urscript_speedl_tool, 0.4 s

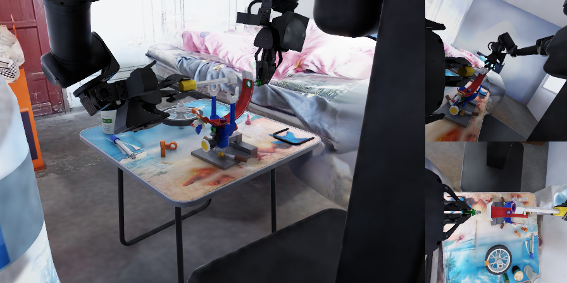R 143 267 1043, -19 97 -16, -63 1 78, 7. L -64 244 879, 82 2 57, 25 88 -40, 24. Camera 461, 0 40 92, 100 0 0

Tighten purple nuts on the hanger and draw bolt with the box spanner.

speedl(in_tool([0.003, -0.001, -0.001, 0.00, 0.00, 0.00]), a=5) # right
rq_move(255) # right
speedl(in_tool([-0.022, 0.036, 0.010, 0.06, -0.03, -0.06]), a=5) # left
rq_move(255) # left
